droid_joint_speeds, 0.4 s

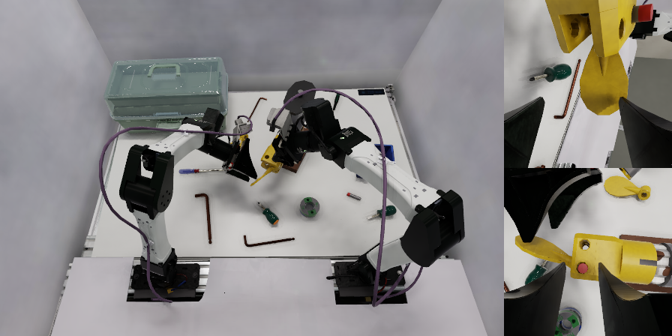R joints 32 84 73 -29 -28 -23, 303 -34 218, 32 75 -58, 92 -38 2, 34. L joints -20 111 79 -49 65 7, 273 45 138, -24 -87 -42, -38 -31 87, 81. Camera -167 25 946, 50 2 -87, -1 -100 -2

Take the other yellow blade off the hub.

[0.00, 0.00, 0.00, 0.00, 0.00, 0.00, 0.58, 0.00, 0.01, 0.01, -0.02, -0.01, 0.01, 0.00]
